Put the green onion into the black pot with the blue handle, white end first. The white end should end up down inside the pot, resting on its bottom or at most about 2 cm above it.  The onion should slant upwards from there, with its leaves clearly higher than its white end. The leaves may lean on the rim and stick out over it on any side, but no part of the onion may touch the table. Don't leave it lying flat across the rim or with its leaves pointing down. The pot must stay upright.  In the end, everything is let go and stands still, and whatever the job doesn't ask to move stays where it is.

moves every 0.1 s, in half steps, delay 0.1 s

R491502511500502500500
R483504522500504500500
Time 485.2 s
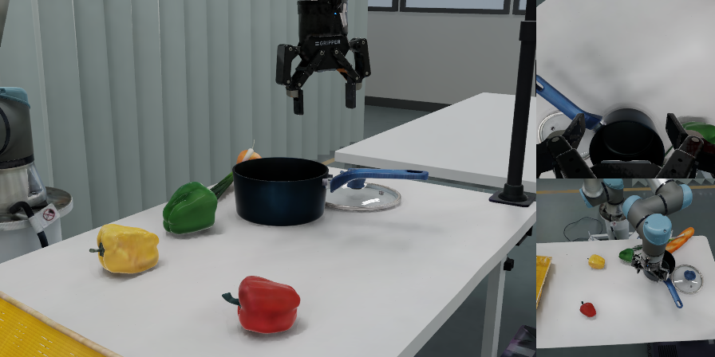C516 R522550512505600499590496543088

R460510551502512502493
R439514578502520502493
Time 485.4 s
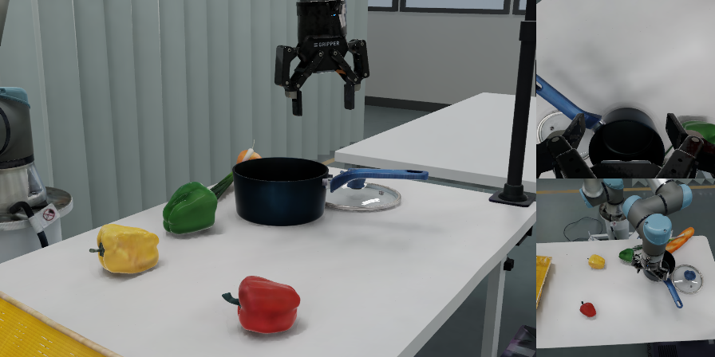C516 R521551513504600499591497542088

R418520605506532503483
R401528627506542503483
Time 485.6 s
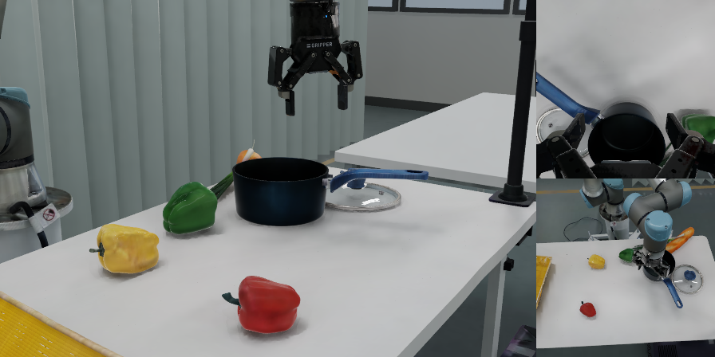C516 R517551517504600499592497539085

R392534638509552505480
R387538645511558505481
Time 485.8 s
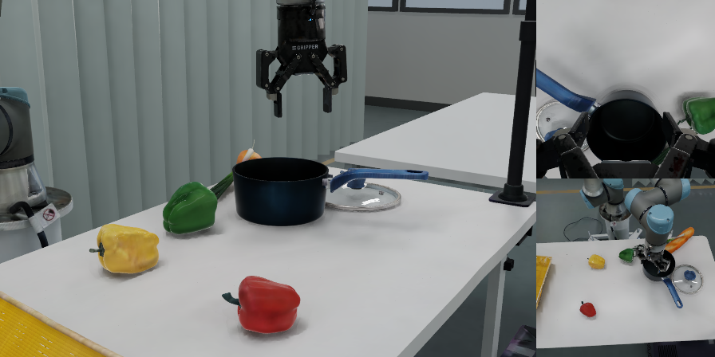C516 R512553525503600500595497531077

R385544647513562505481
R385548647513564505483
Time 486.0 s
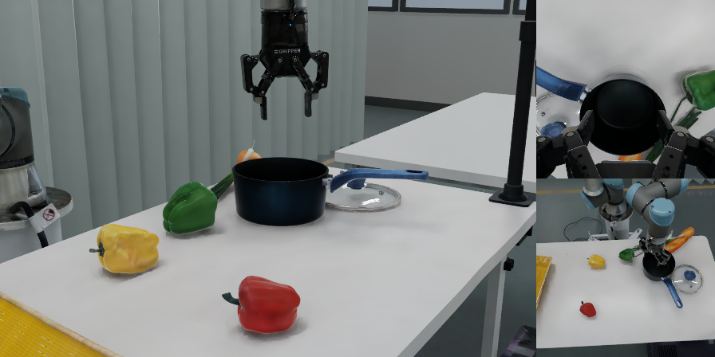C516 R505555533502600502598498519067

R387554647513564505487
R389560645512566503489
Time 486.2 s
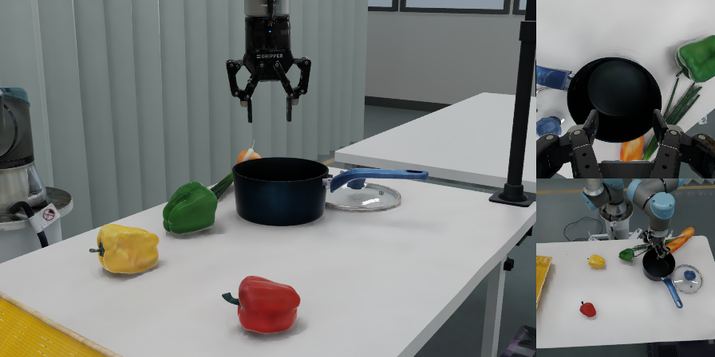C516 R498558542502600504600498506059

R391572644512562503500
R394582642512560501500
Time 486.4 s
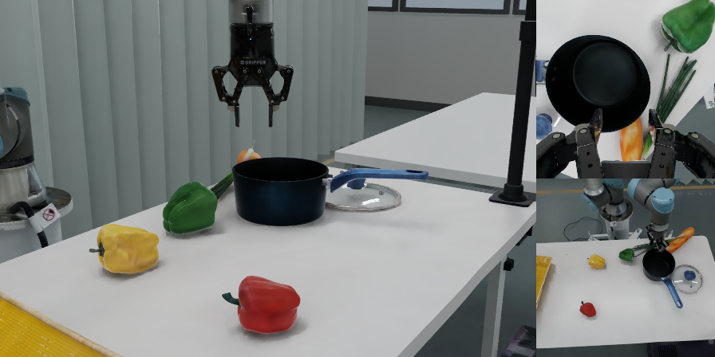C516 R492562551502600507600499492053

R405594630512554501500
R416602619510546499500
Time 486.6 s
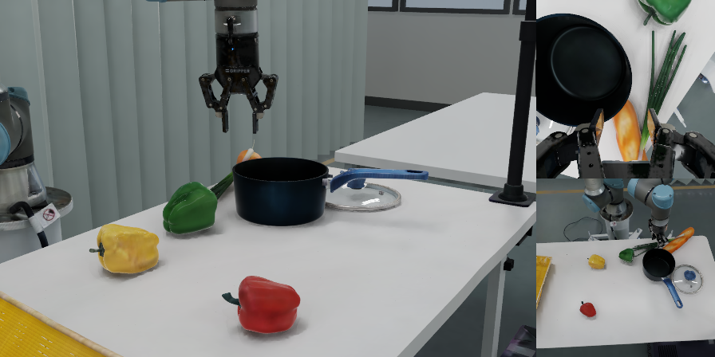C516 R486566560502600509598499479051

R435602595508534499500
R451602575504522500500
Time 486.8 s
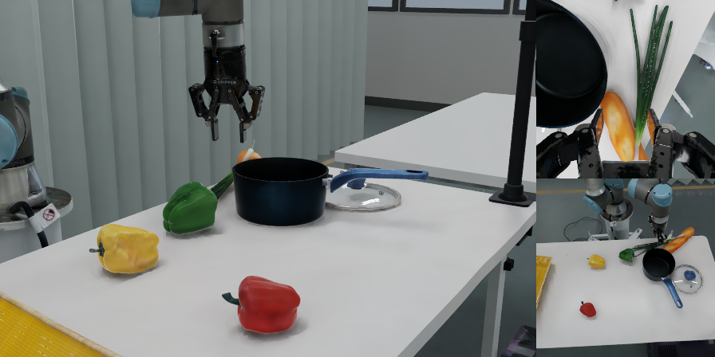C516 R480573567503599511595500469051

R468586550502514500500
R482572532502508500500
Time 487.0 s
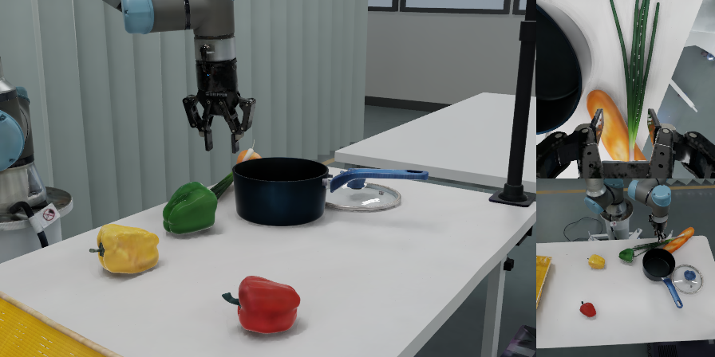C516 R477579572504599512593500464051

R490548519
R495530511
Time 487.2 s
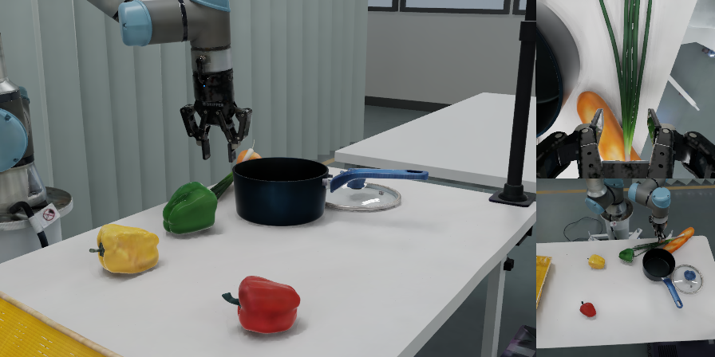C516 R476583574505599512593500462051

R497516506
R498508504
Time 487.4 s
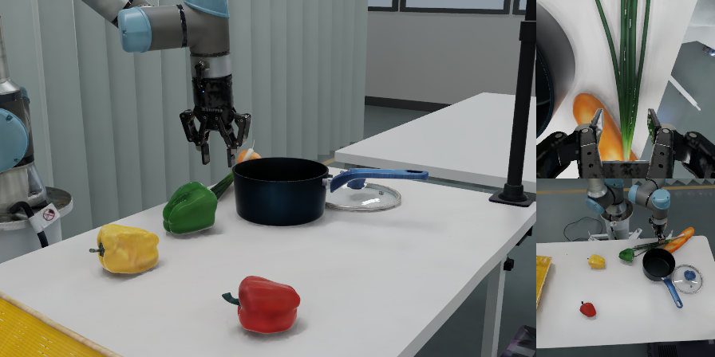C516 R476585575505599512592500462051

R498504502
hold
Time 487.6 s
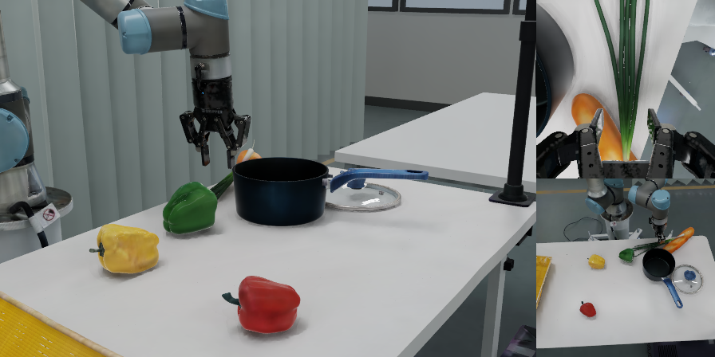C516 R476586575505599512592500462051

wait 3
R500514502
R501528506
R501550510
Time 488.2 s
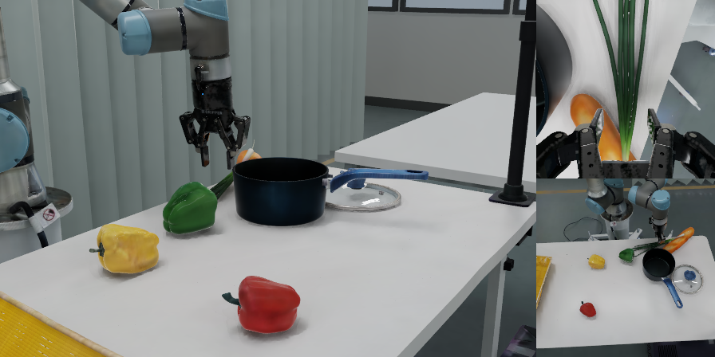C516 R475587575505599512592500462051

R503566512
R503568512
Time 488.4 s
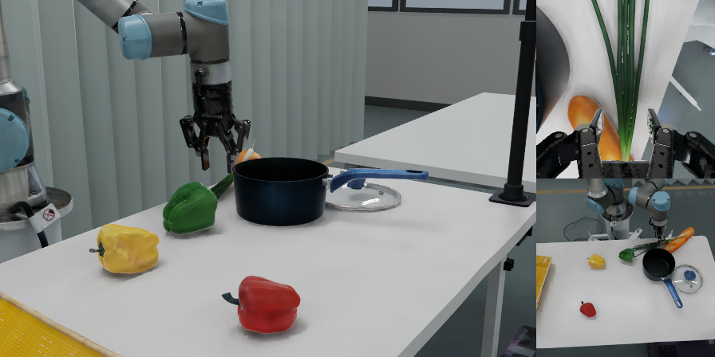C516 R475589576505599512592500462051

R503566510
R503554508
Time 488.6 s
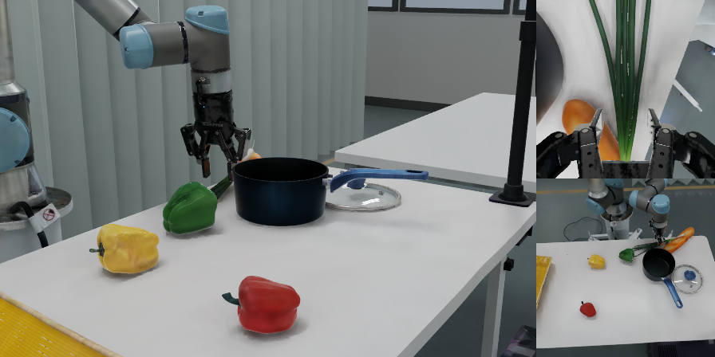C516 R476593577505599512592500462051

R503542506
R500528502500500500460
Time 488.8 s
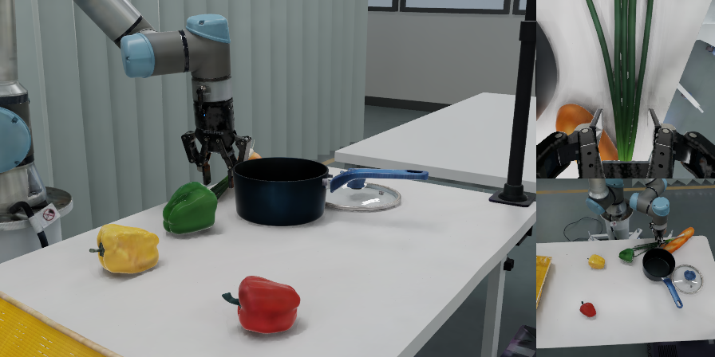C516 R476597577505599512592500462051

R500518502500500500460
R500510500500500500460
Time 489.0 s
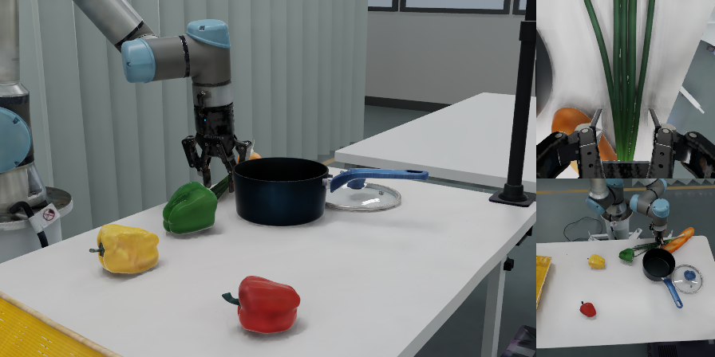C516 R476599578505599512592500462051

R500504500
R500502500500500500463
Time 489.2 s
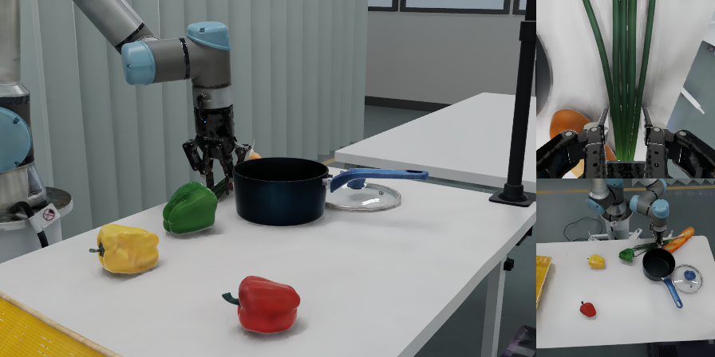C516 R476600578505599512592500462033

R500500500500500500472
R500500500500500500473
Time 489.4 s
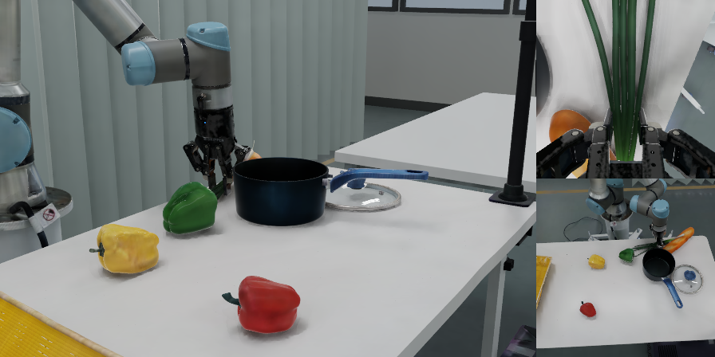C516 R476600578505599512592500462028

R502484500500500500473
R502466498
R505424487498500500490
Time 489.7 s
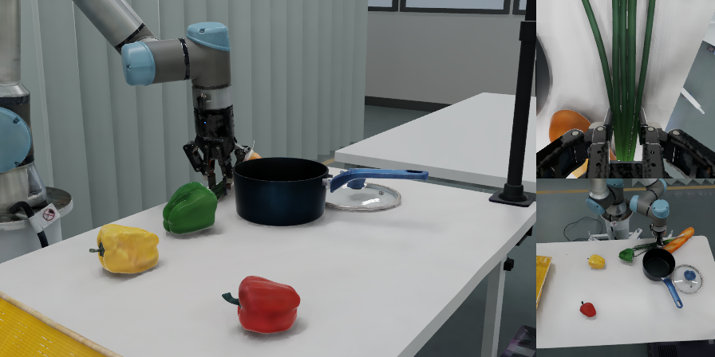C516 R476600578504599512592501462028

R511384478
R519352453485500506490
